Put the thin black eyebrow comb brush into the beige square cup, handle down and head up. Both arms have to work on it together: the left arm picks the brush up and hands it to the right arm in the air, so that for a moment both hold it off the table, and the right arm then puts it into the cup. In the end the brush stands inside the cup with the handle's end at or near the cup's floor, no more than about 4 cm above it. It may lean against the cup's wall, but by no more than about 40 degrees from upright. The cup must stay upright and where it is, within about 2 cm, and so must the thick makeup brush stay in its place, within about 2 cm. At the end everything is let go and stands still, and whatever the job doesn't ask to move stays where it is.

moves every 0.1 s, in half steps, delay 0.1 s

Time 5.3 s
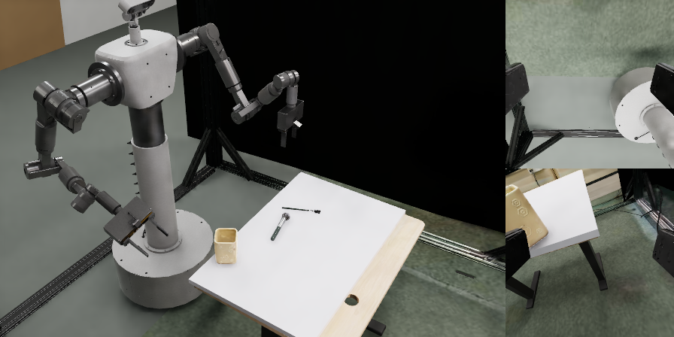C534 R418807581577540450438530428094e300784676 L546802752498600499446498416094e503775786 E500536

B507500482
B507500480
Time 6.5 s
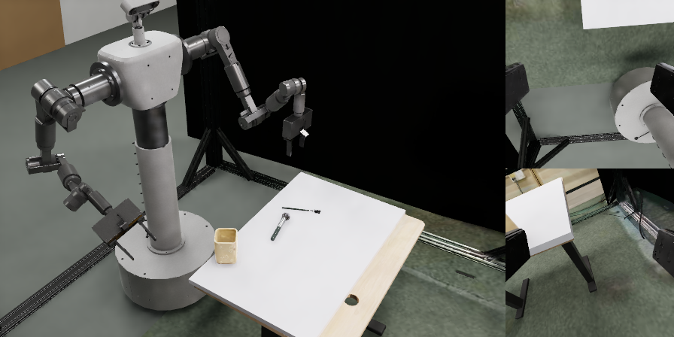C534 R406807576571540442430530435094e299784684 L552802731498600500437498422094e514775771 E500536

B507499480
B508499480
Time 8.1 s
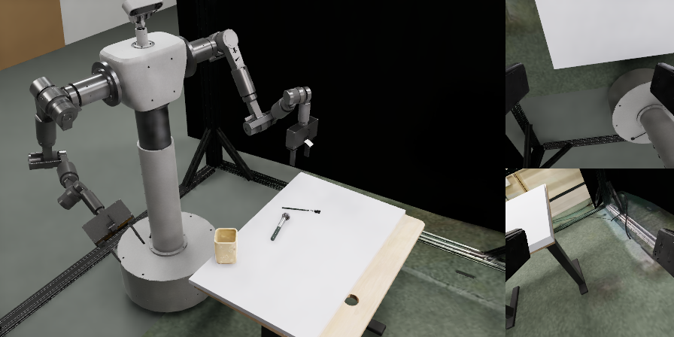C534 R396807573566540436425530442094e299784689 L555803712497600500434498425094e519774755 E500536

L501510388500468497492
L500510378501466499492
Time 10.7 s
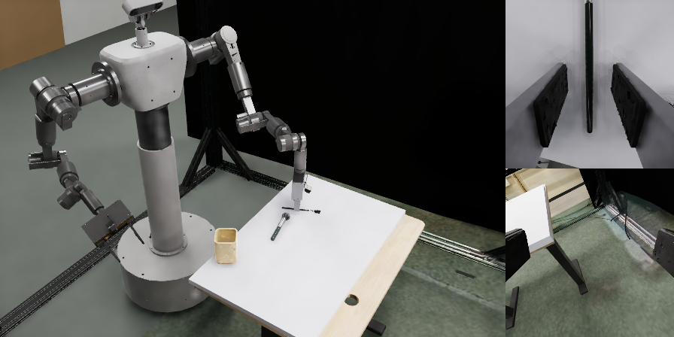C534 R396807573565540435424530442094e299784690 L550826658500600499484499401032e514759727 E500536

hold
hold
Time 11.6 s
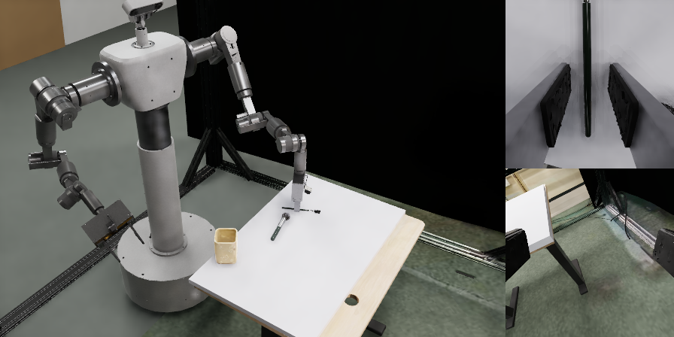C534 R396807573565540435424530442094e299784690 L550827658500600499484499401027e515759727 E500536

L503504503
hold
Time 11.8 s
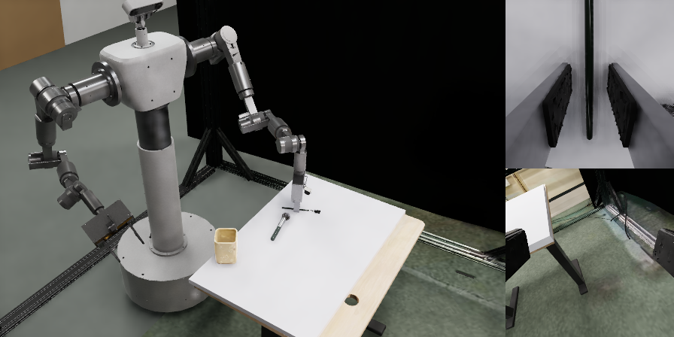C534 R396807573565540435424530442094e299784690 L550828658500600499484499401026e516759729 E500536

L500502500
L500504500
Le515494507
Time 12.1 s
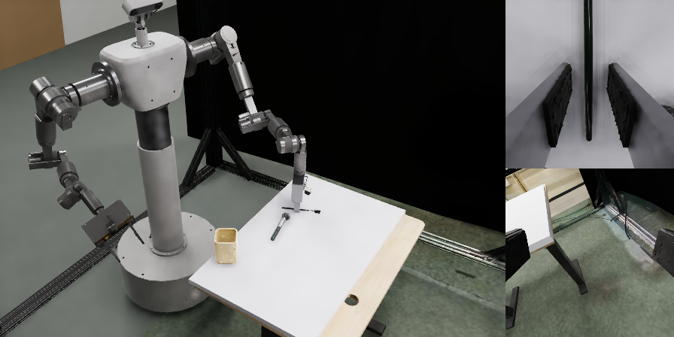C534 R396807573565540435424530442094e299784690 L550828658500600499484499401026e517759729 E500536

L499502499e518492507
L501502501
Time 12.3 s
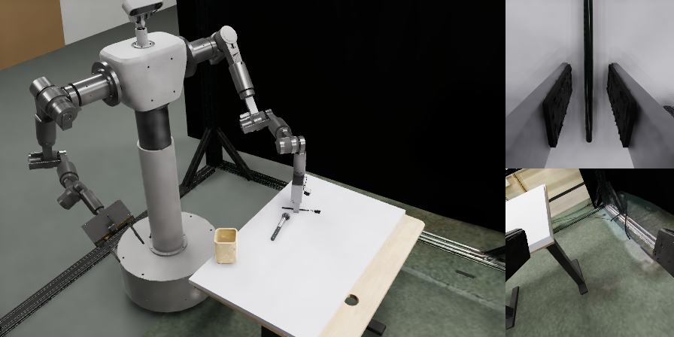C534 R396807573565540436424530442094e299784690 L549829658499600500484499401026e518758729 E500536

L500500500
hold
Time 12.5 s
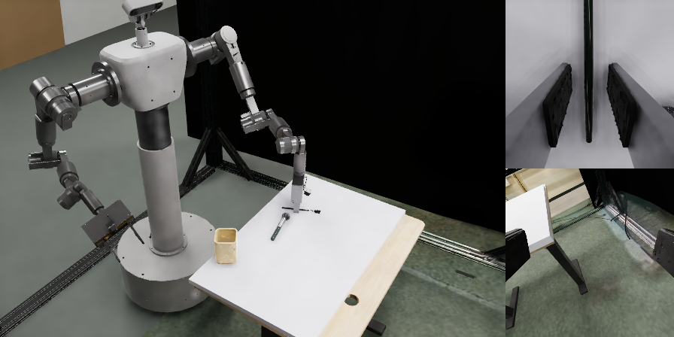C534 R396807573565540436424530442094e299784690 L549829658499600499484499401026e519758730 E500536

hold
hold
L500500500500500500475
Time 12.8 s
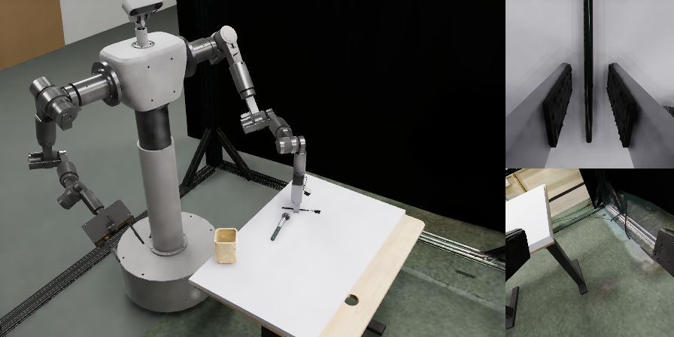C534 R396807573565540436424530442094e299784690 L549829658499600499484499401026e519758730 E500536

L500500500500500500475
L500500500500500500495
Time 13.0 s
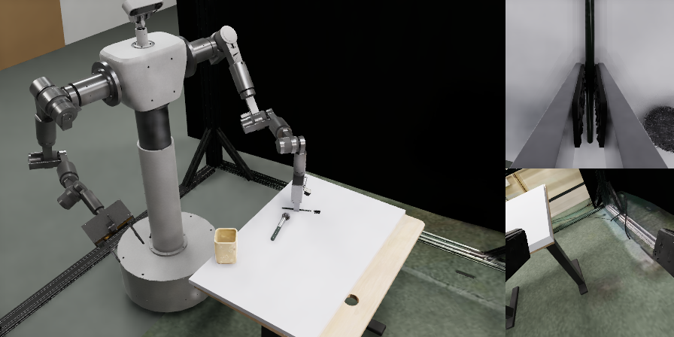C534 R396807573565540436424530442094e299784690 L549829658499600499484499401006e519758730 E500536

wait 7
R518488510503498497500 L493476496
R535476519506494497500 L486456491
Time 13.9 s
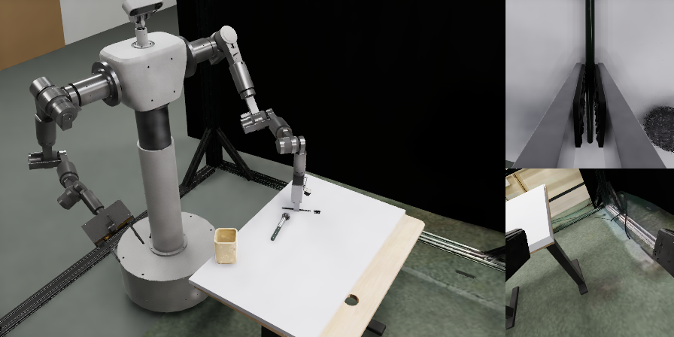C534 R396806573566540436425531442094e300784690 L549829658499600499484499401005e519758730 E500536

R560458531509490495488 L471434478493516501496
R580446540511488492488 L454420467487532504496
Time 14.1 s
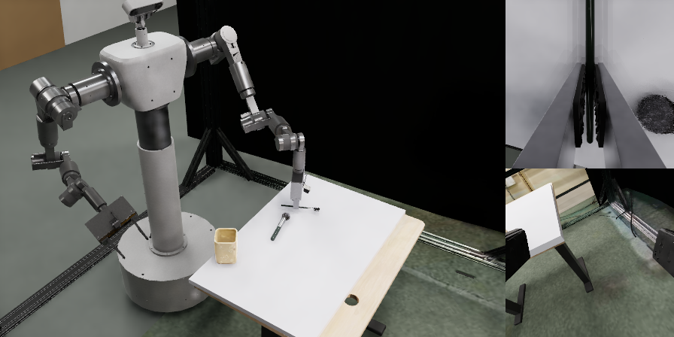C534 R401803576568541439427533440090e304785690 L547823657500600498482498402003e519758729 E500536

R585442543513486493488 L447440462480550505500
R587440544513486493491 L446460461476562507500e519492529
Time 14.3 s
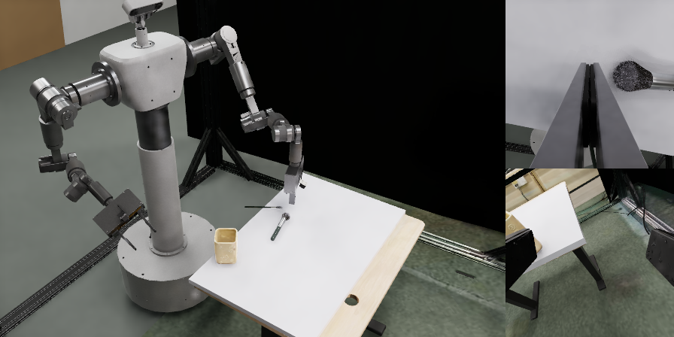C534 R410798581572542445431538439080e312787689 L542814652497600492466492406000e519757729 E500536

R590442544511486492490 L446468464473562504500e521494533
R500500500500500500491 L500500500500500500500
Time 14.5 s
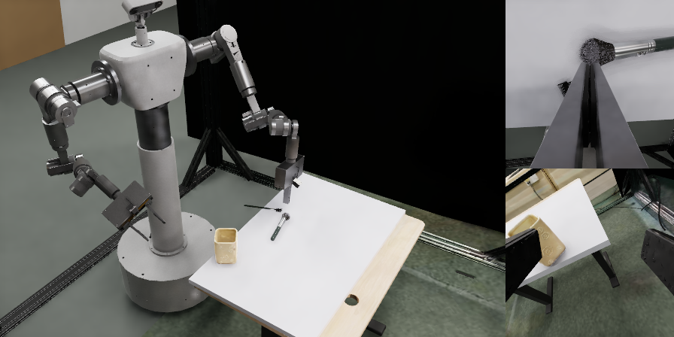C534 R420792586576542451436543437073e319788688 L536810648492598483445482419000e521756731 E500536

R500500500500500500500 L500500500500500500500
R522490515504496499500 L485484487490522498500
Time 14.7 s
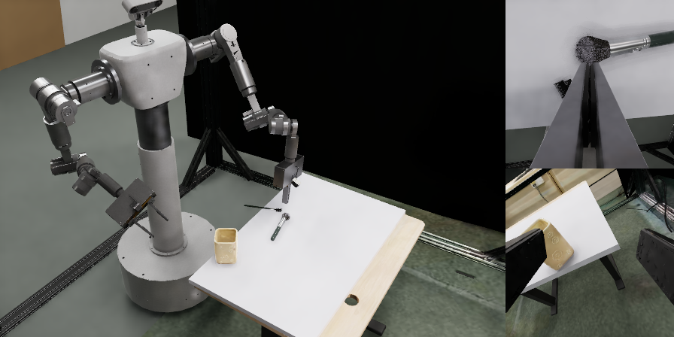C534 R421791586577542451436543437068e323787688 L536811648492598483445482419000e521756732 E500536

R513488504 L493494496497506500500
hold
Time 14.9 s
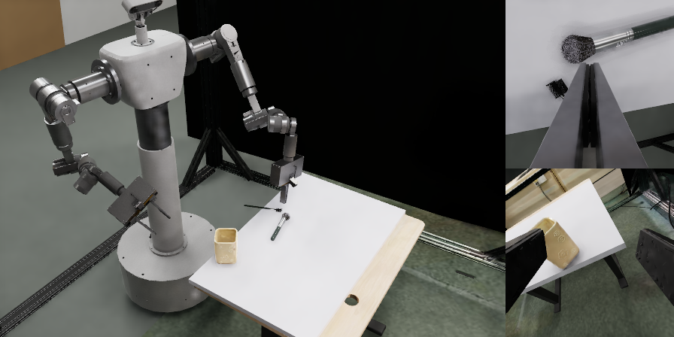C534 R423789587578541452437545436067e324787688 L534809646491598481439479423000e521757732 E500536

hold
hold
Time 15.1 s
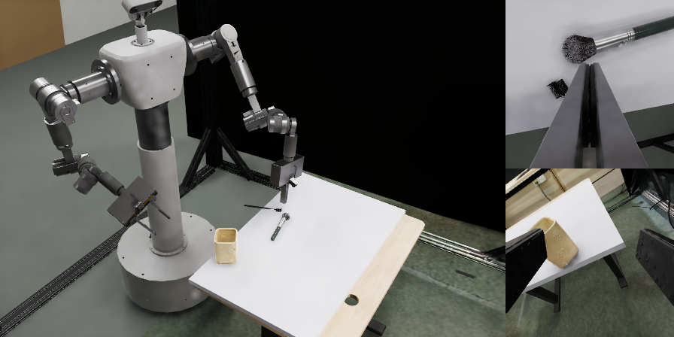C534 R423789587578541452437544436067e324787688 L534809646491598481439479423000e521757732 E500536

hold
L486496511504490499514
L473496524510478499514
L454496539516466499533
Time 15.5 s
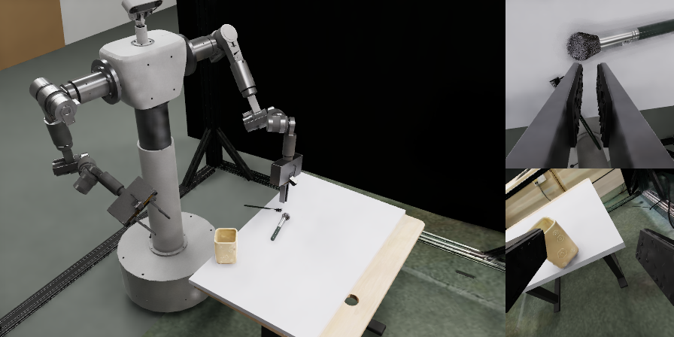C534 R423789587578541452437544436067e324787688 L533809648493598483444482419012e520758732 E500536

L438492548518458496528
L440492547518460496530
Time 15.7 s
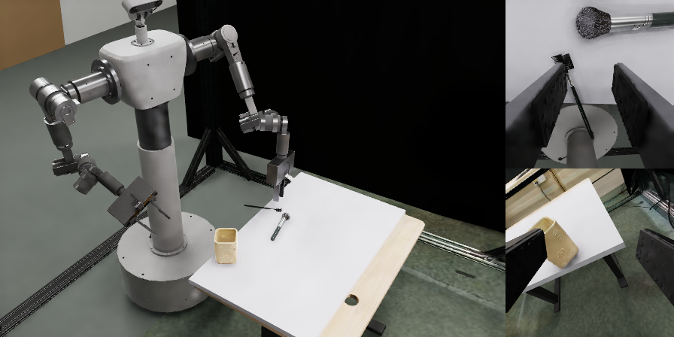C534 R423789587578541452437544436067e324787688 L527808653496599489457488410038e516760731 E500536

L447494543518464496521e473508490
L463496528513478499511e496500496
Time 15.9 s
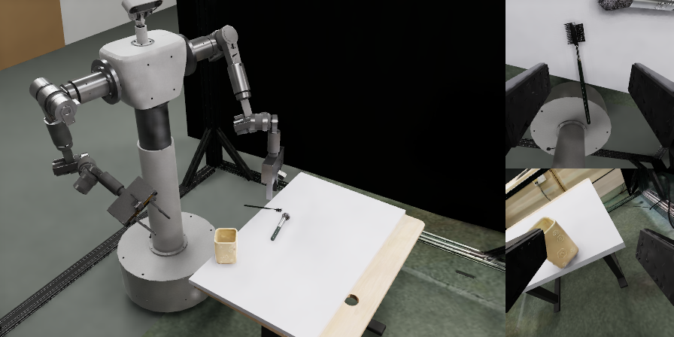C534 R423789587578541452437544436067e324787688 L521807658499600495472495404061e511763730 E500536

L481496515507490499507
L493498507503494500500
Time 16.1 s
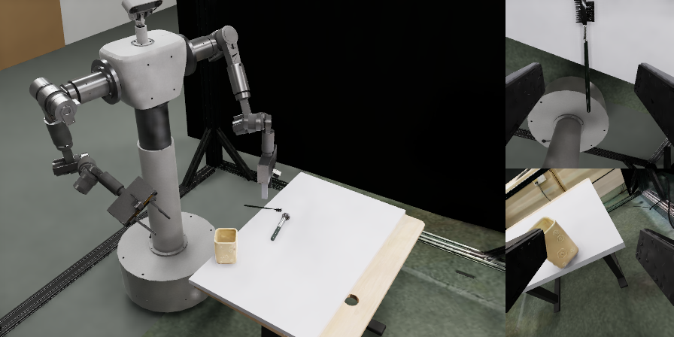C534 R423789587578541452437544436067e324787688 L517807660499600499478499402069e510763729 E500536

hold
hold
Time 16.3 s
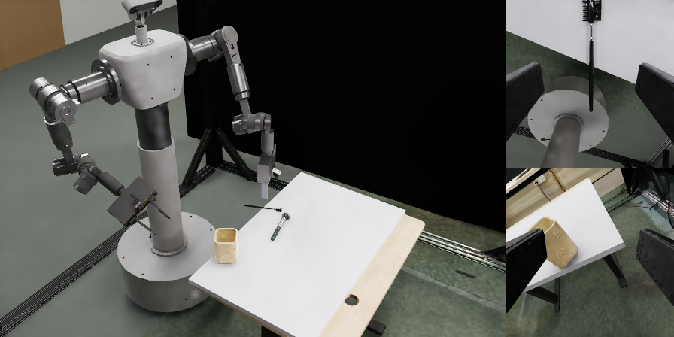C534 R423789587578541452437544436067e324787688 L517807661500600500480500402070e510763729 E500536

hold
L491510503500500500492
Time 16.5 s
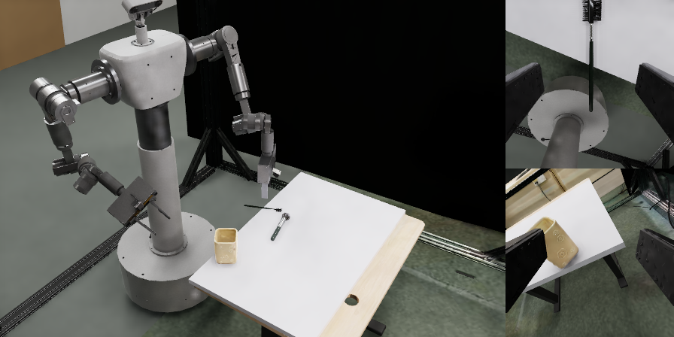C534 R423789587578541452437544436067e324787688 L517807661500600500480500402070e510763729 E500536

L483522503499500499492
L472540505500500497482
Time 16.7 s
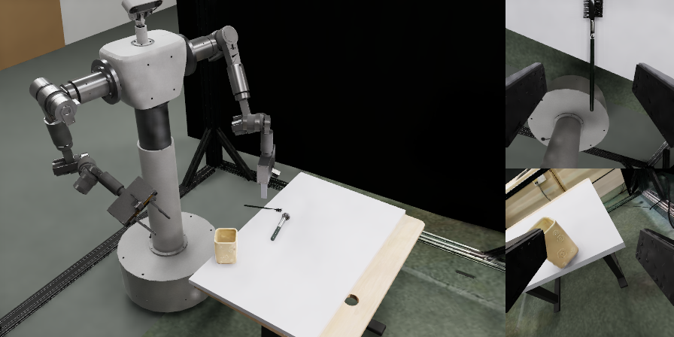C534 R423789587578541452437544436067e324787688 L516809661500600500480500402064e509764730 E500536

L465552506501500499483e495520521
L465554506500500500481e501518524
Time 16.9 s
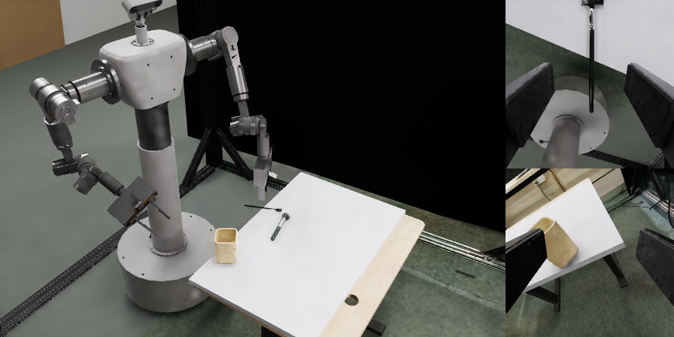C534 R423789587578541452437544436067e324787688 L512814662500600500480500402051e508767732 E500536

L469554508500500500485
L476550507500500500490
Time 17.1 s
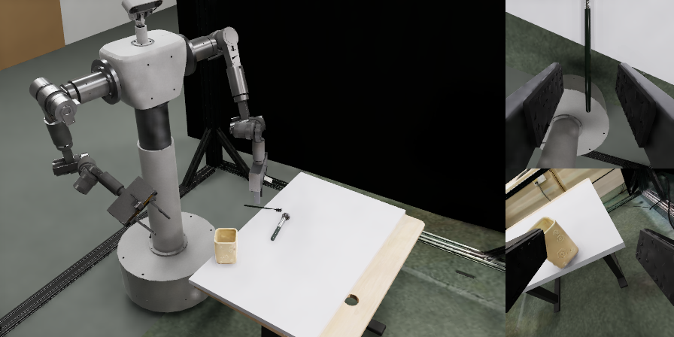C534 R423789587578541452437544436067e324787688 L508819662500600499480500402037e507769734 E500536

L484544504500500500493
L490528501
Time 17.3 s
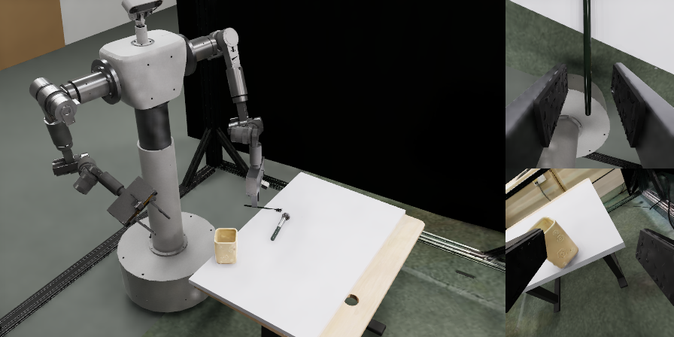C534 R423789587578541452437544436067e324787688 L506824662500600499480499402031e505771736 E500536

L496514501e514496506
L500506500e517492503
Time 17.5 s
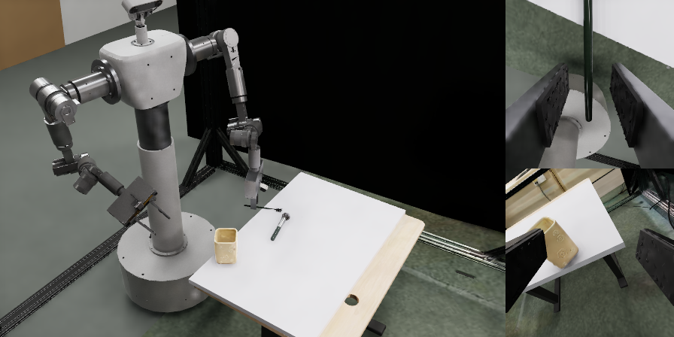C534 R423789587578541452437544436067e324787688 L505827663500600500480500402030e505772737 E500536

hold
hold
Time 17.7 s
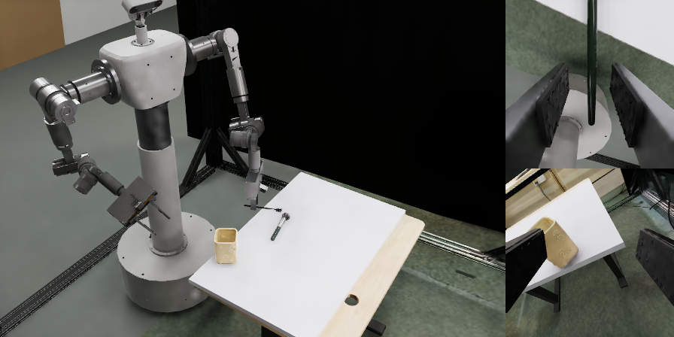C534 R423789587578541452437544436067e324787688 L505828663500600500480500402030e507772737 E500536

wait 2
L500500500
L500504500
hold
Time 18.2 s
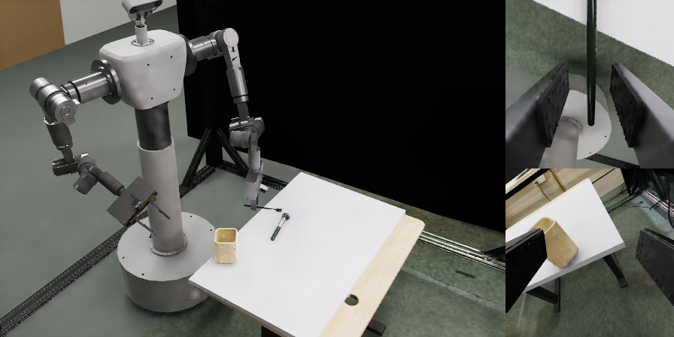C534 R423789587578541452437544436067e324787688 L505829663500600500480500402030e507772737 E500536

L500502500500500500494
L500504500500500500494
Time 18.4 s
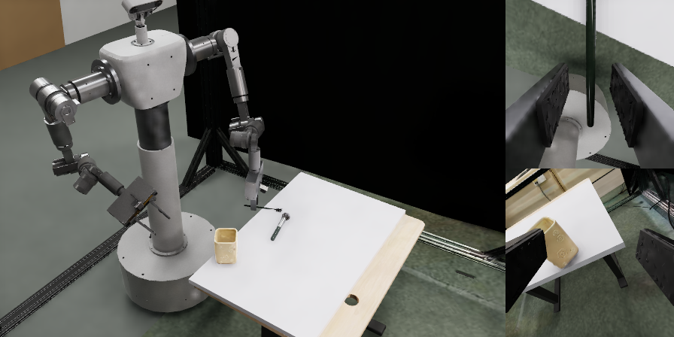C534 R423789587578541452437544436067e324787688 L505829663500600500480500402029e507772737 E500536

L500504500
L500504500e511494500
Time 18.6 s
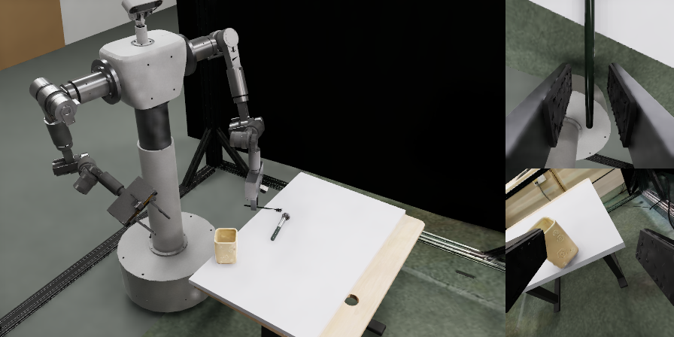C534 R423789587578541452437544436067e324787688 L505829663500600500480500402026e507772737 E500536

L500504500e513494502
hold
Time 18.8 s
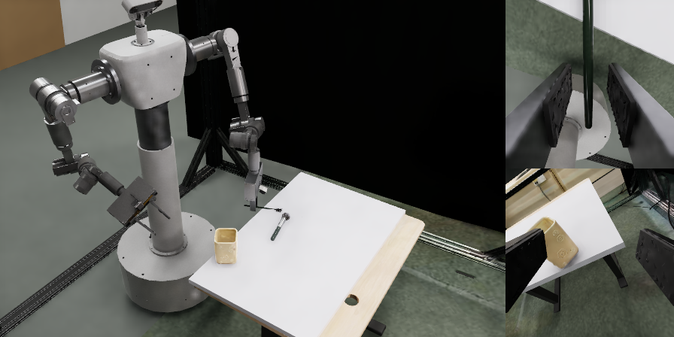C534 R423789587578541452437544436067e324787688 L505830663500600500480500402026e507772738 E500536

L500502500
L499504499
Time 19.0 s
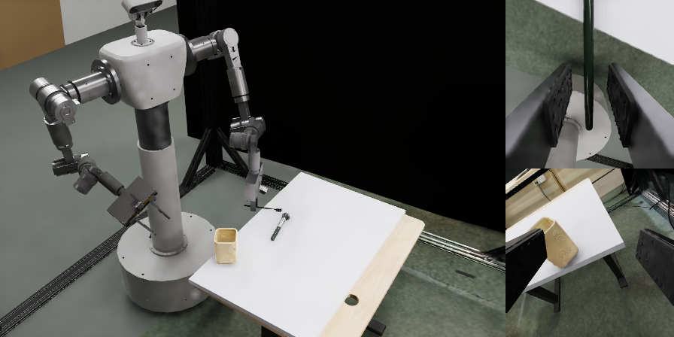C534 R423789587578541452437544436067e324787688 L505830663500600500480500402026e508771738 E500536

L500504500
L500502500
